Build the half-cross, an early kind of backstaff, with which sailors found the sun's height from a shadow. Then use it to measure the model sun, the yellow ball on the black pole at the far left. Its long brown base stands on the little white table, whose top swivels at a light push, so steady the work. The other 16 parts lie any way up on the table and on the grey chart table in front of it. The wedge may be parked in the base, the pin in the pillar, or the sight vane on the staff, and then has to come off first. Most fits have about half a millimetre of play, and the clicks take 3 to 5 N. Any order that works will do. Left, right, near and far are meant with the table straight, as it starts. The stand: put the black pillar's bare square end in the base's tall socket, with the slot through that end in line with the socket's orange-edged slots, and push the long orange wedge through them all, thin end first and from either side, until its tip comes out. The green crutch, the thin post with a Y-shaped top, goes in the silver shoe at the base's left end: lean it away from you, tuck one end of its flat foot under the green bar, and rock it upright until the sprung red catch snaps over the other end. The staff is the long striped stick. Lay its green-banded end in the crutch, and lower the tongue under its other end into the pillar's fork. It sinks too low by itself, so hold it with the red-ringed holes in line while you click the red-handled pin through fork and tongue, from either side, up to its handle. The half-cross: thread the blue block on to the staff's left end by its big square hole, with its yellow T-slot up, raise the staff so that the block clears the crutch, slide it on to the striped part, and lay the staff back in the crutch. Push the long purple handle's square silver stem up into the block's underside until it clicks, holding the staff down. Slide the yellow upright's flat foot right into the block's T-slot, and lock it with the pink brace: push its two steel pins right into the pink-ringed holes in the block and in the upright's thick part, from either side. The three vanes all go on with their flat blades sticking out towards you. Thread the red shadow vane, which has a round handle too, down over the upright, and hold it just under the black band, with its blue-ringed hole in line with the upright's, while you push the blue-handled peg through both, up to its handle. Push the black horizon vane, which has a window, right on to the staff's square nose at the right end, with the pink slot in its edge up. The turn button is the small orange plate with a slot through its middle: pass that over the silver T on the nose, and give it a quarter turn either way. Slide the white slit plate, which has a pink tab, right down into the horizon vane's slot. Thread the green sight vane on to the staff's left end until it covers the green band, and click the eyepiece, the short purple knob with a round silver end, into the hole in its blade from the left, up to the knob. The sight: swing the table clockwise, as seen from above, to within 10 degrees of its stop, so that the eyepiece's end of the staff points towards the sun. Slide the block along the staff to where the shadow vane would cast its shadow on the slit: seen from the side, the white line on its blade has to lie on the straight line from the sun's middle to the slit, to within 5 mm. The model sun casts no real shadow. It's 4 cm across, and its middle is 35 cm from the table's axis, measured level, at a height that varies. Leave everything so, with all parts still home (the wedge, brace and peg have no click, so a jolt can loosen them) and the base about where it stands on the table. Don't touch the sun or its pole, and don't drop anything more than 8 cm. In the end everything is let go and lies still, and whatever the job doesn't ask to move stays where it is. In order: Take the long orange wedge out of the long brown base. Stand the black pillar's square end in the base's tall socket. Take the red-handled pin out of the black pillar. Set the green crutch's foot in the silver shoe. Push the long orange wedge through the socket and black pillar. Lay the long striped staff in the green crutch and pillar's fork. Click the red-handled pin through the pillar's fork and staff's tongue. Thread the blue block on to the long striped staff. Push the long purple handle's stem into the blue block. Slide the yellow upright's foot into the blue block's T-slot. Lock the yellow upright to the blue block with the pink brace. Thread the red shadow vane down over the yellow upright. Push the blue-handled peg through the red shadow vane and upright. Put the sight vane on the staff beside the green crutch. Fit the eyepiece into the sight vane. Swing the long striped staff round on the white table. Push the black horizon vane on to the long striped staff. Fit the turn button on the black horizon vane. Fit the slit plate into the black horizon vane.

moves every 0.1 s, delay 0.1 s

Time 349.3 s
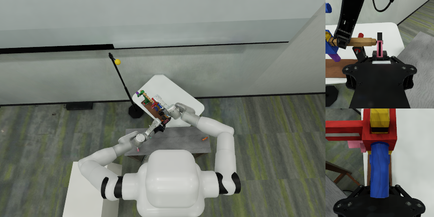C568 R490803367466586538427501432016e579726303 L498799342562550560431500572012e394734261

R501502499 L494498507
R501502499 L494499506
R501502499 L494499507
R501501499 L493499508
R501502499 L493499508
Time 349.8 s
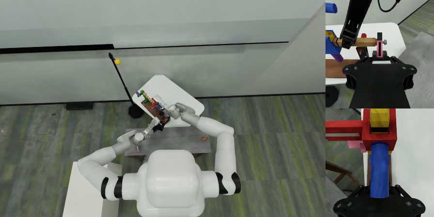C568 R490803367466586538427501432016e579726303 L496799344563550560431500573012e394733262

R501502498 L494499507
R501502498 L496499505
R501502498 L497499504
R501502498 L497499504
R501502498 L497499504
R501501499 L497499504
R501501499 L497499504
R501502499 L497499504
R501502499 L498500501
R501501499 L500501499500500500490
R501501499 L500501500500500500515
R501502499 L500501500500500500515
R501502499 L500500499500500500512
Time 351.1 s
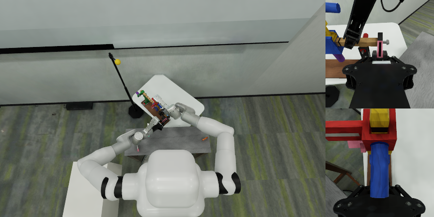C568 R490803367466586537427501432016e579726303 L495799345562550560431499572023e394733262

R501501499 L501499498
L502500498
R501501499 L502500498
L502500498
R501501499500500499514 L502500498
R501501499500500499514 L502500498
R500501500500500500512 L501500498
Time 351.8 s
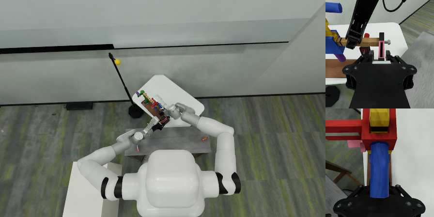C568 R490804366467587537427501432026e579726303 L495799345562550560431499572025e394733262

R499498502 L501500498
R499498502 L501500498
R499498503
R498497503
R504483498 L489492489
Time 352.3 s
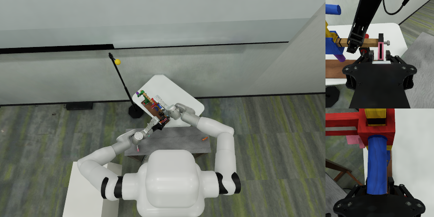C568 R490804366467587536427501432029e581726302 L495798345563549560431500572025e392732260

R509468493 L479484479
R514465492504502503532 L483486470500500500513
R517470491506503504532 L494491465500500499513
R520477486505503504522 L498495461500501499509
R513484492503502503505 L498499473
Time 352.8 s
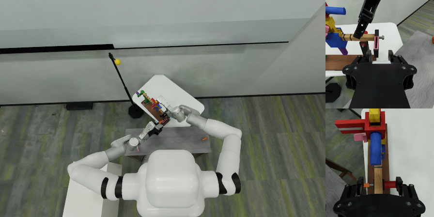C568 R497792359466584541425502434060e592725298 L489792331563548561431499572037e386726254

R517490491503502503500 L498508478502500496500
R524491486505503503500 L497515477505500493500
R530493482505503503500 L493525471503500494500
R529497481504502503500 L496527494503500495500
R530500482503502503500 L501528515504500495500
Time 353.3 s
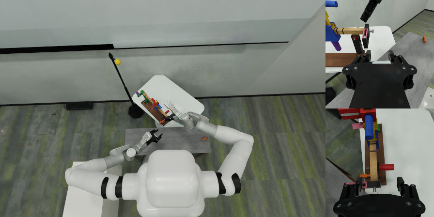C568 R508788352463580548423502437061e605724288 L488798322568537563432501573038e386728249

R531502480503502502500 L501528527505499496500
R520502488 L499517519503499498500
R519503488501501501500 L499513521502500499500
R522502486503501502500 L502514529503500497500
R530505482503502502500 L502517536503499497500
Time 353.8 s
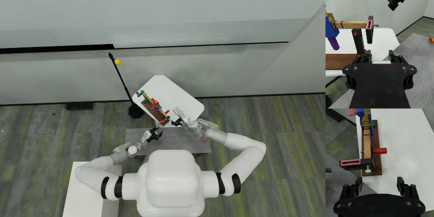C568 R520790344462576552421503438061e616720278 L490808333570529565432501573038e394736253

R520504487 L500512523
R520505488502502501500 L499509524501499500500e515511506
R523504486503501502500 L502510530501500499500e521513510
R530509481502501501500 L502512537
R521505489 L500508525
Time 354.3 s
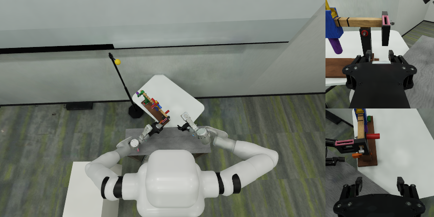C568 R532793336461573556420503440061e625714267 L491814347571527565432501573038e403743259

R520506488501502501500 L499503518
R523506486503502502500 L501504516
R530511481502502501500 L502503519
R530512481502501502500 L500501512
R531512482503501502500 L499500505
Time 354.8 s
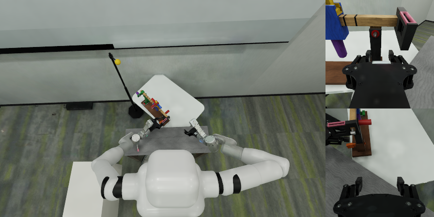C568 R543797329459570559419502442061e630706258 L492816354570527566432501573038e409745263

R533514482502502501500
R532515482502502501500
R531515483502502501500
R530516482502502501500
R529516483503502501500
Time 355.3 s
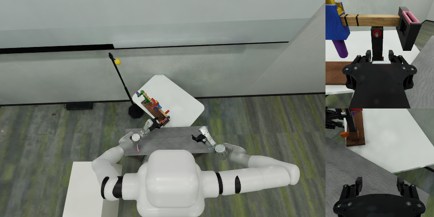C568 R558804320459566563417502445061e632700251 L492816355570527566432501573038e409745264

R530518483503502501500
R529518484502502501500
R528519485502502502500
R527520486503501502500
R525522486503501502500
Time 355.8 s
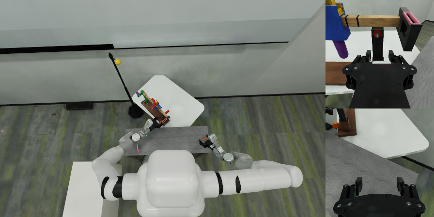C568 R573813313460561568415502448061e632701250 L492816355570527566431501573038e409745264

R521522489504502503500
R516521493504502503500
R511519495503501502500
R508515497502501502500
R507512498502501502500
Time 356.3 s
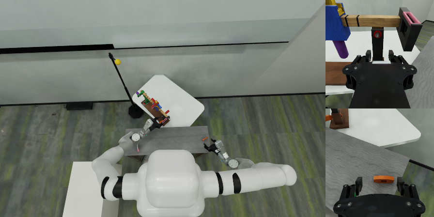C568 R581822309460556572413501451061e631708250 L492816355570527566431501573038e409745264

R503507499e498509496
R500506501e498509496
R500506503502500501500
R500506504502501502500
R499505505503501502500
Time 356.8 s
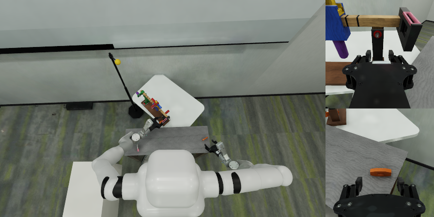C568 R583826308460554574412501452061e629713250 L492816355570527566431501573038e409745264

R498505505503501502500
R499506505
R498503505
R498499505
R498497504
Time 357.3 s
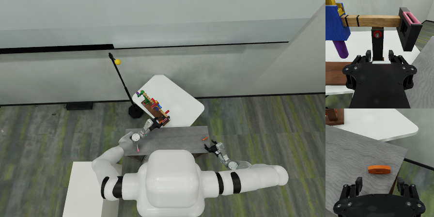C568 R583829309460553575412501453061e628717250 L492816355570527566431501573038e410745264

R498497504
R498497504
R498497504
R499497504
R499497504
R499498503
R499498503
R499498503
R499499503
R499499502
R499499502
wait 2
R497503507501500501500 L504502506501500500500
R495506512 L507504511
R494506513502500501500 L507504512
R496504509 L503503508
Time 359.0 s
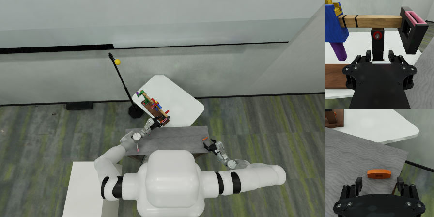C568 R582830313459551576412500453061e627719251 L494817358571526566432500573038e413746266

R496504507 L504503506
R497504507 L505503505
R497504507 L505502505
R498503506 L503501505
R497503506 L504501505
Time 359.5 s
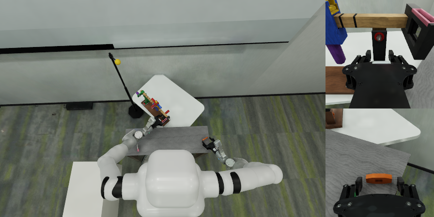C568 R580832316459550576412500453061e625722252 L496818360570526566432500573038e417747268

R497503506 L505502505
R498503505 L503502503
R499501503500500500460 L500501501501500500463
R500501501500500499460 L499500500501500500463
R500500500500500499460 L500501500500501500475
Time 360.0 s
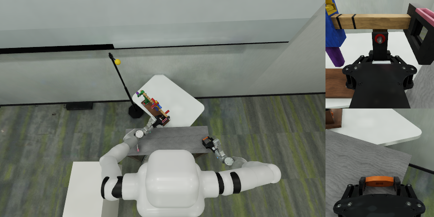C568 R579833317459550576412501453047e624723252 L497818362570525566432499573024e419748269

R500500500500500500460 L500501500500500500477
R500500500500500500460 L500501500500500500477
R501500500500500500460 L500501500499500500477
hold
hold
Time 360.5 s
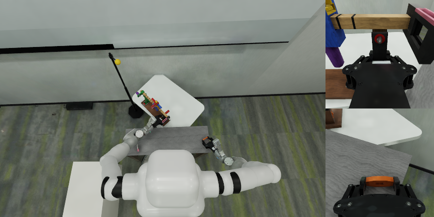C568 R579833317459550576412501453047e625722252 L498818362571525566432500573024e419748269

hold
hold
R500484501
R499468502500499500490
R487458505501496500490
R475457509501494499490
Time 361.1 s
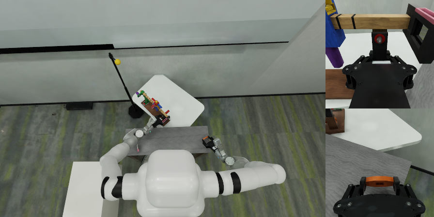C568 R577824317457550575413501450047e627717252 L498818362571525566432500573024e419748269

R467465511501495500490
R469474512501497501490
R469480510500497501490
R468482510501497500490
R467483511501497500490
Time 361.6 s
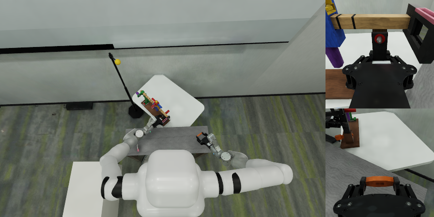C568 R561812322453550572417501445047e630711253 L498818362571525566432500573024e419748269

R465485511500497501490
R463486513501497501490
R463487513501497501490
R463487512501497501490
R464488514501497501490
